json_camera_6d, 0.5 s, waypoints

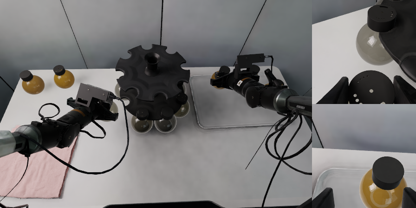R 260 -110 730, -11 -40 91, 99 -9 7, 63. L -176 -11 662, 25 -36 90, 94 31 -14, 41. Camera 687, 2 -55 -84
{"right": {"position": [0.260, -0.110, 0.730], "rotation": [-0.056, -0.913, -0.404, 0.993, -0.094, 0.074], "gripper": 0.063}, "left": {"position": [-0.176, -0.011, 0.662], "rotation": [0.225, -0.880, -0.418, 0.941, 0.307, -0.140], "gripper": 0.041}}

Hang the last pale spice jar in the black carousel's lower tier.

{"right": {"position": [0.277, -0.122, 0.744], "rotation": [-0.033, -0.919, -0.392, 0.997, -0.059, 0.056], "gripper": 0.064}, "left": {"position": [-0.159, -0.005, 0.653], "rotation": [0.243, -0.869, -0.431, 0.925, 0.341, -0.166], "gripper": 0.035}}
